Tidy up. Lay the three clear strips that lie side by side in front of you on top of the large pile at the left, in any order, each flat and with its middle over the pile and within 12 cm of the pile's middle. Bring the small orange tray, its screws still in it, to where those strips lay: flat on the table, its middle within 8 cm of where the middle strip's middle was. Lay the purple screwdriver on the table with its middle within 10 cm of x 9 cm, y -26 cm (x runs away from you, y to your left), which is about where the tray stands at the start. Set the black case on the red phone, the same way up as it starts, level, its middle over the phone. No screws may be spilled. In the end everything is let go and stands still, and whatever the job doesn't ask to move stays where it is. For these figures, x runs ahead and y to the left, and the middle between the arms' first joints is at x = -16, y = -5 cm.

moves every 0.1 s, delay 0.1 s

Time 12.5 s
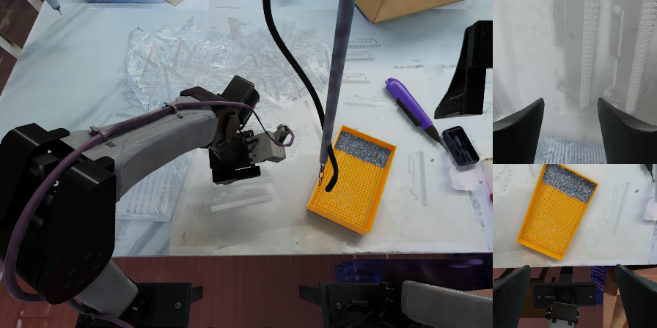C566 R578578308498588547600502500087 L488647309523597502514499401054

L501502499
hold
hold
hold
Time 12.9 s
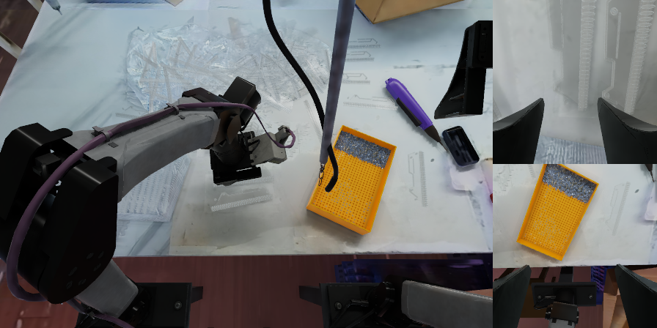C566 R578578308498588547600502500087 L488647309523597501513498401054

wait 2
L500505501
L500511502500501500500
L499515501
L498516500
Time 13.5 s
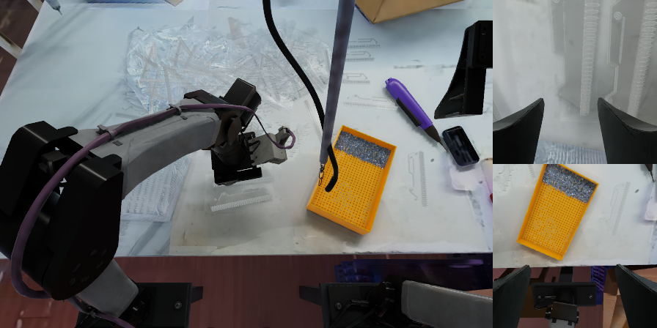C566 R578578308498588547600502500087 L489649310523597502513499401054

L498511500
L498507500
L499503501
L499501501
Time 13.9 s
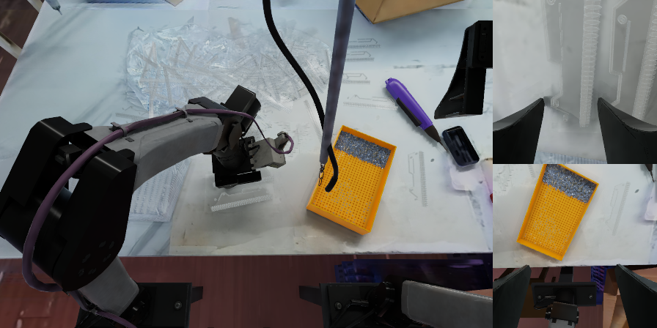C566 R578578308498588547600502500087 L488653309523597501513498401054

hold
hold
hold
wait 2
L499500501500501500473
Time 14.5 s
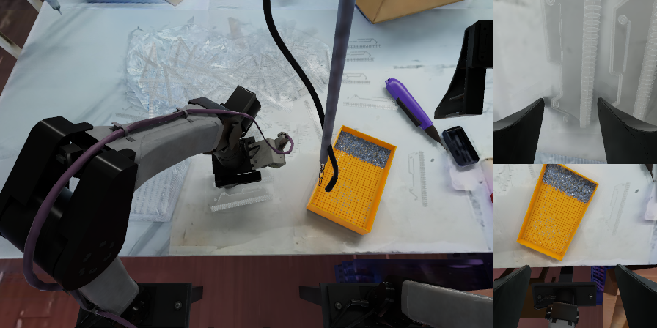C566 R578578308498588547600502500087 L488653309523597501512498401054

L499500501500501500473
L499500501500501500484
L499500501500500500489
L499500500500500500489
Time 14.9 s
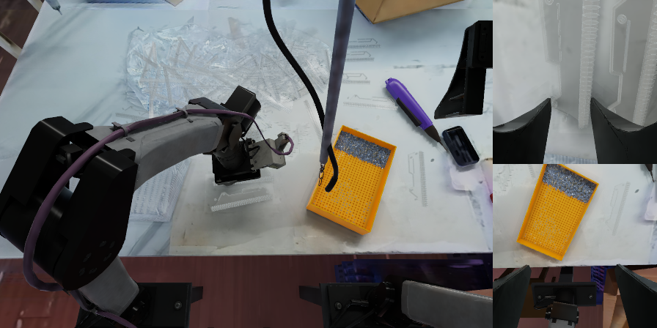C566 R578578308498588547600502500087 L488653309523597501511498401039

L500500500500500500489
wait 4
L499488500
L499475500
L491456500501493500490
L486439505505486498490
L473430509508474496490
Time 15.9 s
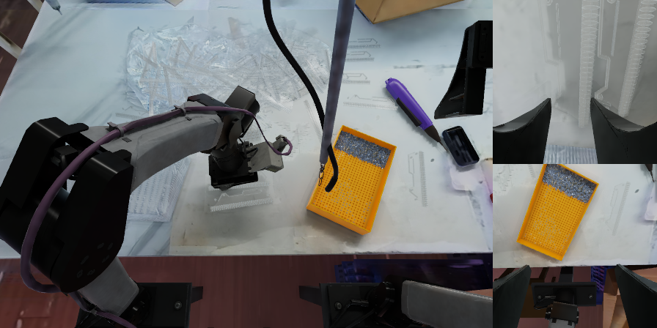C566 R578578308498588547600502500087 L485649305519598494513492401039

L460432508509465497490
L449447503508460499490
L444459499506459500490
L438473493504458501490
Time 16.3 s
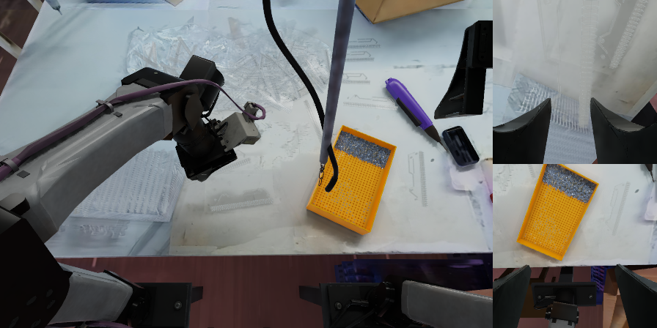C566 R578578308498588547600502500087 L473632305522597506543496410039

L434484486501458502490
L432491484501458502490
L431493484501459502490
L430494483501460503490
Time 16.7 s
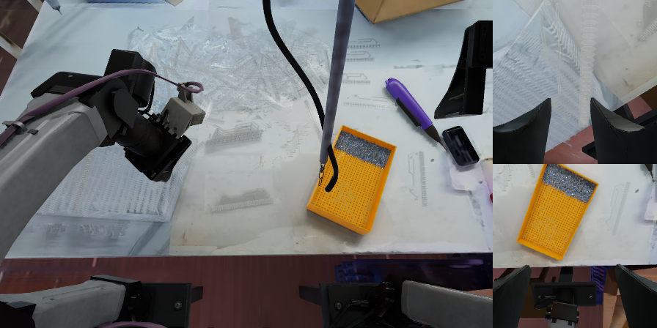C566 R578578308498588547600502500087 L452628302517597516578497437039

L431494483501460503490
L433495482501461503490
L435497482501462503490
L450507485500471502490
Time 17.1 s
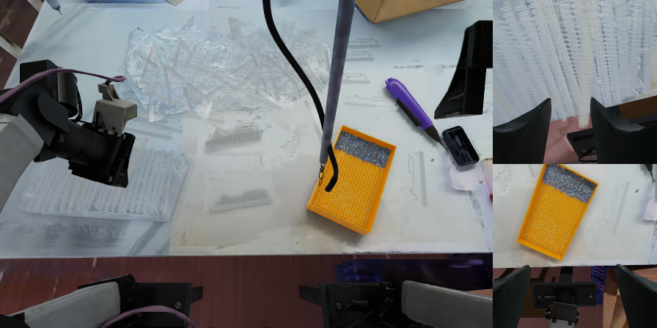C566 R578578308498588547600502500087 L430628297508598521597497476039

L464516490501479503490
L481519494500489502490
L490519494499494502490
L495511496499496502490
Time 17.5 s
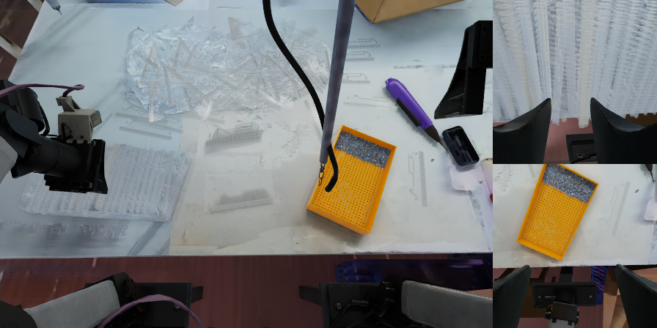C566 R578578308498588547600502500087 L420633295503597523600498496039

L496504496499497502490
L495499498500497502490
L495499499500497502490
L495499499500497502490
L495499499500497502490
L495499498500497502490
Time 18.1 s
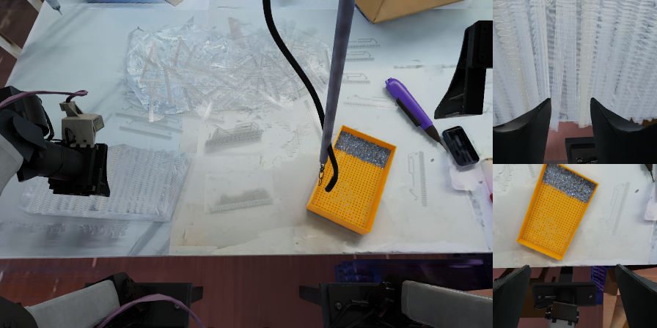C566 R578578308498588547600502500087 L420635294503597522600498497039

L496499499
L498499499
hold
L500499500500500501517
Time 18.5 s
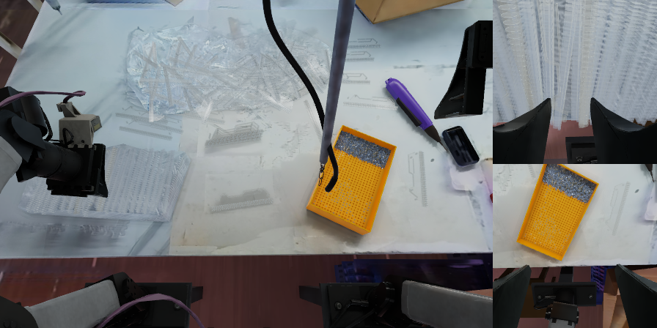C566 R578578308498588547600502500087 L419635294501598522600499499039

L500499500500500500517
L500499500501500500513
hold
hold
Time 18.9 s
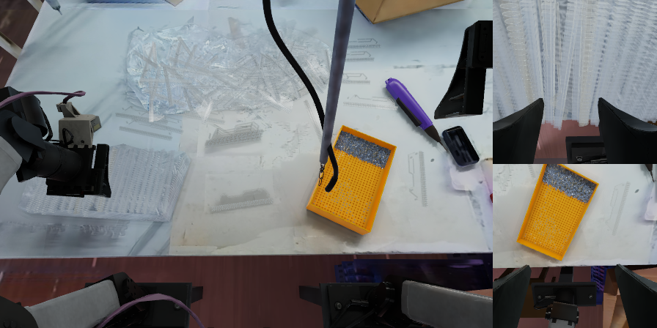C566 R578578308498588547600502500087 L419635294501598521600499500055

hold
L502487501
L503476501
L519470503501509500500
L533468511504518501500
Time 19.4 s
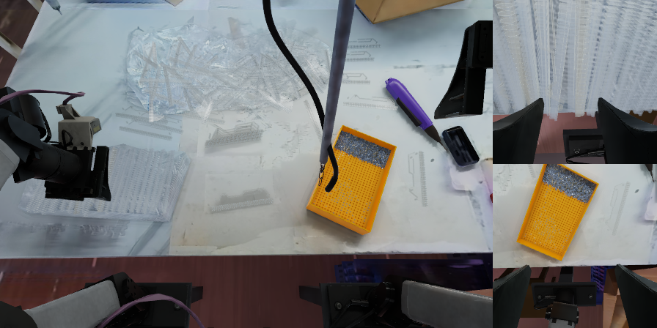C566 R578578308498588547600502500087 L420633292502598519600498499055

L554480511504528501500
L565491510503533501500
L571499507502535500500
L572505503500535500500
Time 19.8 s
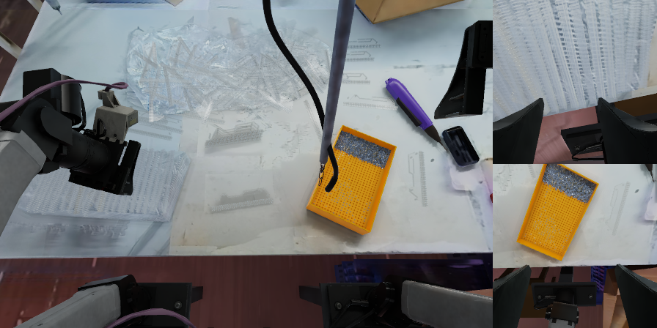C566 R578578308498588547600502500087 L437627295507597521595500470055

L572509501499534500500
L572510500498534500500
L572512500497534501500
L573510502499534500500
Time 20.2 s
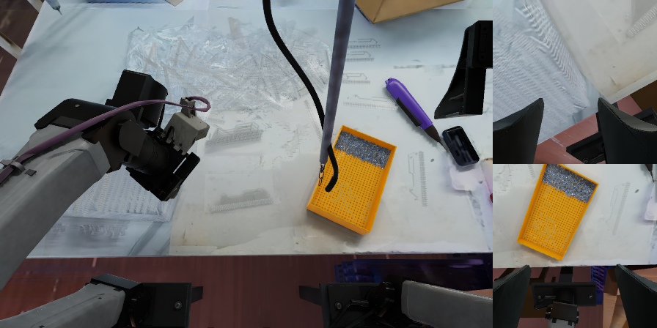C566 R578578308498588547600502500087 L461630295515598516575500434055

L575505507501535499500
L577503508502536499500
L573507508501537498500
L568512506500537498500
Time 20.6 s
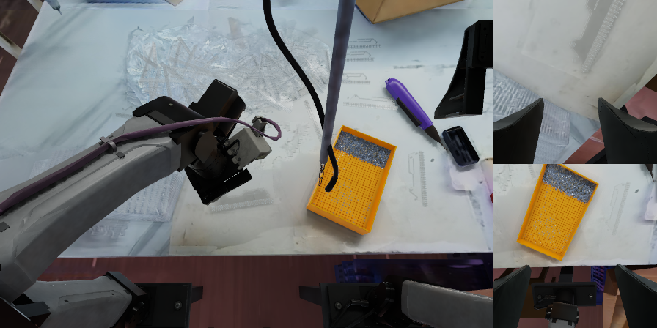C566 R578578308498588547600502500087 L480633295518598510550499413055

L550524505500526498500
L536533503501516498500
L519530500500508499500
L507528494497505501500
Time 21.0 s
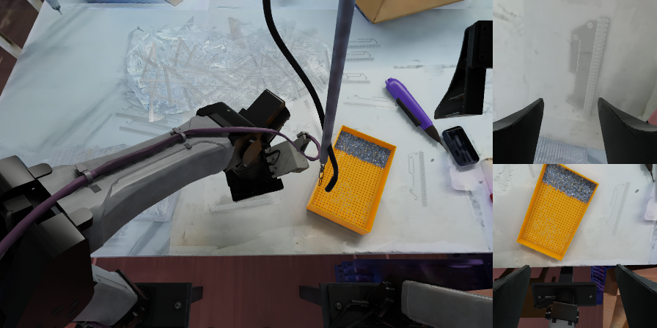C566 R578578308498588547600502500087 L498641299523597507524501403055

L502520492496504502500
L503513493497504502500
L504509494497504501500
L504508494498504501500
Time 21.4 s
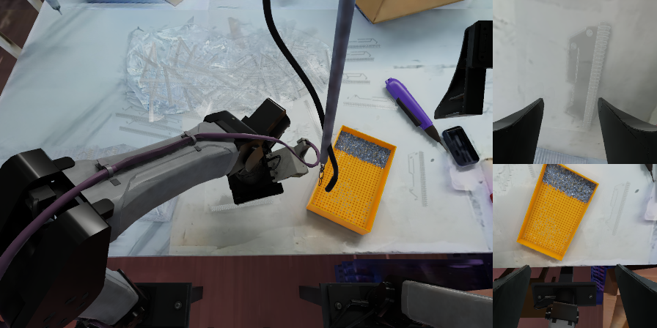C566 R578578308498588547600502500087 L498645299522597506523501403055

L504508494498504501500
L504508494497504501500
L503507495498503501500
L502504497
L502500498
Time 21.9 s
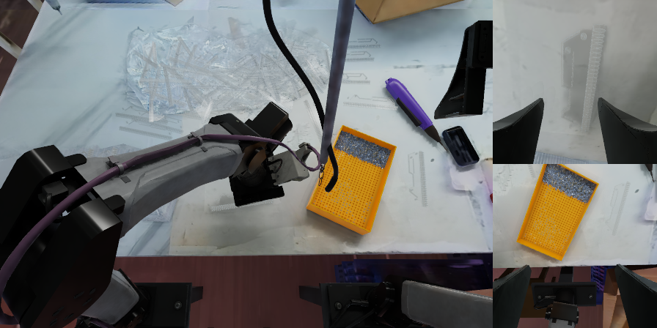C566 R578578308498588547600502500087 L499647298521598504521500402055

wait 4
L500502498500502500500
L501504495500504500500
L500507495500504500500
L500509496500504500500
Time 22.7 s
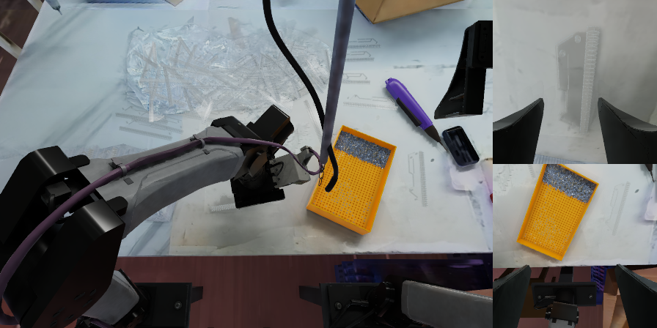C566 R578578308498588547600502500087 L499648296522598503518499402055

L500511498
L499513498
L499512498
L498510498
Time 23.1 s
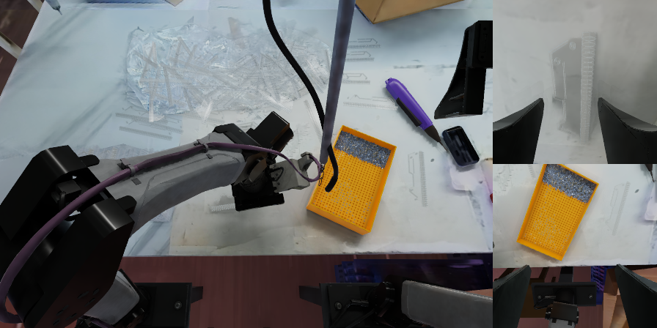C566 R578578308498588547600502500087 L499652296522597503515500401055

L499506499
L499503499
hold
hold
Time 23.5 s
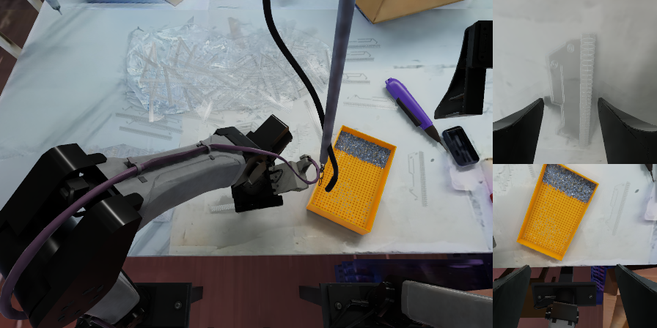C566 R578578308498588547600502500087 L499653296522597503515500401055

hold
L500501500499500500472
L500501500499500500472
L500501500500500500484
L500500500500500500489
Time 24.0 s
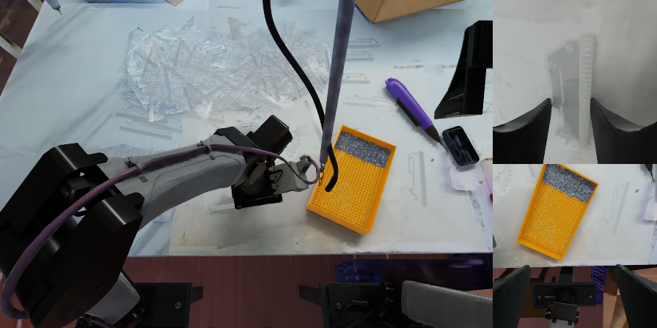C566 R578578308498588547600502500087 L499653296522597503515499401039

L499500500500500500489
L500500500500500500489
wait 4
L499489500
L499477500
L492458503500493499490
L487440510503487497490
L479432519507476495490
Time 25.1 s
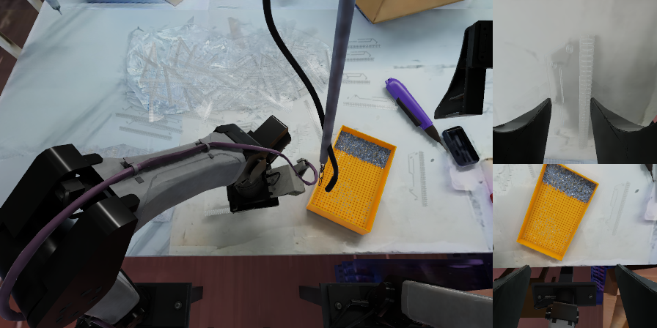C566 R578578308498588547600502500087 L495650292517599496516494401039

L467433524508466494490
L453447522507460497490
L445457520506458499490
L442468519506458500490
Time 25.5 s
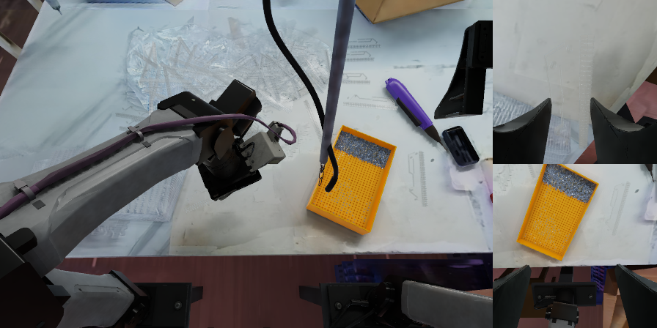C566 R578578308498588547600502500087 L484633296519598505545495411039

L440476517505458500490
L436484514504459501490
L431491509502459502490
L429494507502459502490
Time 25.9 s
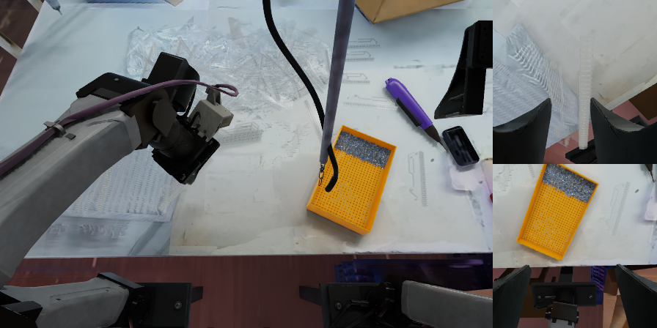C566 R578578308498588547600502500087 L468628301517598515575497434039

L429493506502460502490
L432494506502461502490
L435495506502462503490
L450505505502470503490
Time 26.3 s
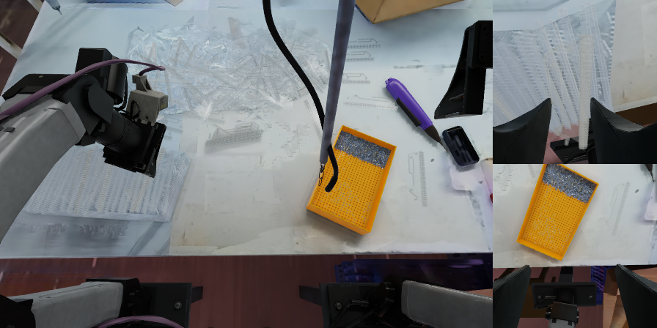C566 R578578308498588547600502500087 L444628304508598519597497476039

L463515506502478503490
L479520502500487502490
L487520496498492502490
L492511497499495502490
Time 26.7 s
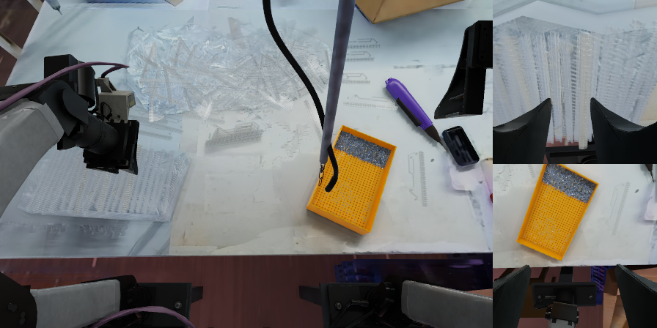C566 R578578308498588547600502500087 L434633306503597522600498495039

L492503498500495502490
L492499499500495502490
L492498499500496502490
L492498499501496502490
L492498500501496502490
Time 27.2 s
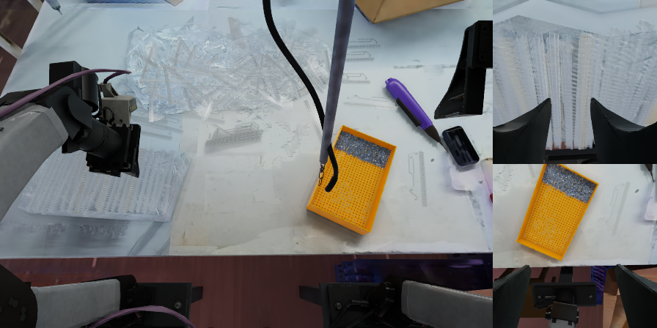C566 R578578308498588547600502500087 L434635306503598521600498496039

L494498499500497502490
L496498500
L498498500
L498498500
